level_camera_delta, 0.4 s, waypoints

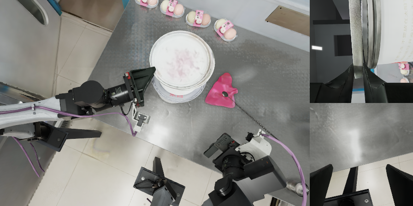R 237 585 -65, 35 82 45, 79 0 -62, 86. L -7 476 187, 94 6 34, -5 100 -1, 14. Camera 824, 0 98 19, 100 0 0

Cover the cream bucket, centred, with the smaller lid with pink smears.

R500500500500500500501 L501508499499500502486
